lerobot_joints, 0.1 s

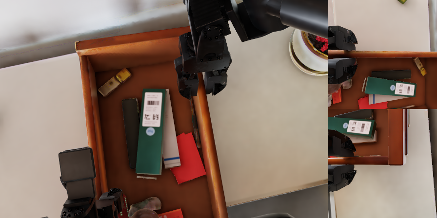R joints -68 -21 92 -59 -158 45 -69, 403 -88 137, -21 2 -98, -9 -100 0, 16. L joints 2 51 -42 -131 92 35 71, 243 151 138, 34 -3 -94, -9 -100 0, 16. Camera 165 44 976, 25 -6 -97, -23 -97 0
{"right_j1.pos": -68.3, "right_j2.pos": -21.0, "right_j3.pos": 92.3, "right_j4.pos": -58.7, "right_j5.pos": -158.1, "right_j6.pos": 44.6, "right_j7.pos": -68.9, "right_grip.pos": 20, "left_j1.pos": 2.5, "left_j2.pos": 51.4, "left_j3.pos": -41.8, "left_j4.pos": -131.3, "left_j5.pos": 91.8, "left_j6.pos": 34.6, "left_j7.pos": 70.7, "left_grip.pos": 20}

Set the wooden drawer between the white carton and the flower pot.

{"right_j1.pos": -67.7, "right_j2.pos": -22.7, "right_j3.pos": 91.8, "right_j4.pos": -61.5, "right_j5.pos": -158.8, "right_j6.pos": 41.5, "right_j7.pos": -69.6, "right_grip.pos": 0, "left_j1.pos": 0.7, "left_j2.pos": 51.9, "left_j3.pos": -41.7, "left_j4.pos": -130.6, "left_j5.pos": 92.3, "left_j6.pos": 37.1, "left_j7.pos": 69.1, "left_grip.pos": 0}
